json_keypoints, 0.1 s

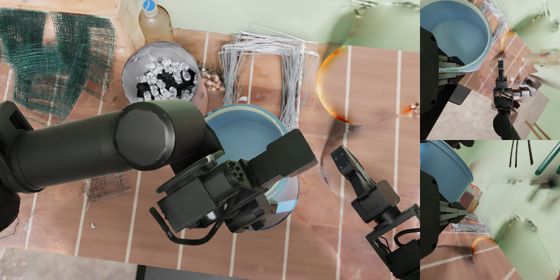R 325 -159 125, 75 65 -10, 29 -46 -84, 0. L 218 -24 238, 7 -40 -91, -82 -55 18, 12. Camera 165 23 984, 18 7 -98, 14 -99 -4
{"right": {"points": [234.9, -237.2, 136.7, 322.1, -154.3, 133.2, 327.9, -163.6, 116.5]}, "left": {"points": [210.0, 24.3, 347.8, 204.9, -32.3, 241.0, 231.0, -14.9, 235.3]}}

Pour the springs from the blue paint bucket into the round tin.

{"right": {"points": [234.8, -237.2, 136.5, 322.0, -154.3, 133.2, 327.9, -163.6, 116.5]}, "left": {"points": [188.6, 16.8, 329.2, 191.8, -30.6, 218.5, 208.7, -20.0, 216.3]}}
